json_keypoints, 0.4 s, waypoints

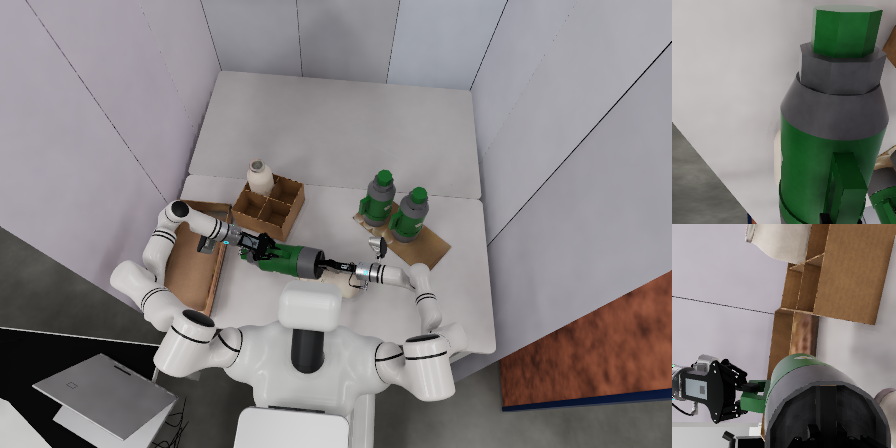R 328 25 167, 16 95 -27, 11 -29 -95, 13. L 339 156 206, 0 -76 -65, 98 -12 15, 16. Camera -128 -49 1354, 46 2 -89, 9 -100 2
{"right": {"points": [308.9, -89.2, 199.3, 326.6, 29.5, 182.6, 330.2, 20.0, 151.4]}, "left": {"points": [339.0, 247.5, 283.8, 356.9, 153.7, 208.8, 321.6, 158.2, 203.5]}}

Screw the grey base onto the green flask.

{"right": {"points": [309.0, -90.3, 200.3, 322.3, 26.5, 174.5, 334.5, 20.2, 160.0]}, "left": {"points": [338.9, 247.5, 283.6, 349.2, 155.3, 206.9, 329.5, 157.8, 203.9]}}
